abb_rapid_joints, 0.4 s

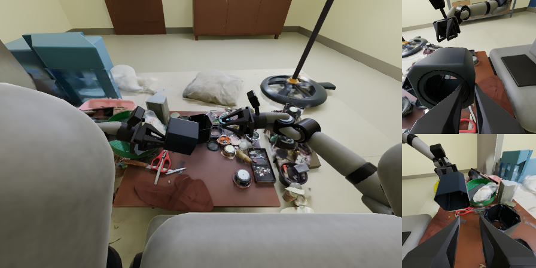R joints -7 50 -17 -120 39 10 -58, 477 -27 215, 6 99 -14, 100 -7 -7, 34. L joints -51 78 -76 -96 51 -41 -63, 392 177 207, -2 -94 -34, -99 5 -11, 19. Torso joints 21. Base. Camera 66 62 578, 70 0 -72, 0 -100 1
T_ROB_R: MoveAbsJ [-7.3,49.9,-17.0,-120.2,39.5,10.0,-58.4], vmax, fine, tool0;
T_ROB_R: g_MoveTo 33.6;
T_ROB_L: MoveAbsJ [-50.9,78.2,-75.6,-96.5,50.7,-40.7,-63.0], vmax, fine, tool0;
T_ROB_L: g_MoveTo 18.8;
Set_torso [21.4];
Set_base [0.0,0.0,0.0];

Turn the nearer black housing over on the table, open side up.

T_ROB_R: MoveAbsJ [-3.4,41.6,-20.0,-120.0,38.0,5.7,-61.1], vmax, fine, tool0;
T_ROB_R: g_MoveTo 34.5;
T_ROB_L: MoveAbsJ [-45.6,79.0,-74.0,-93.5,63.0,-45.8,-70.3], vmax, fine, tool0;
T_ROB_L: g_MoveTo 0.0;
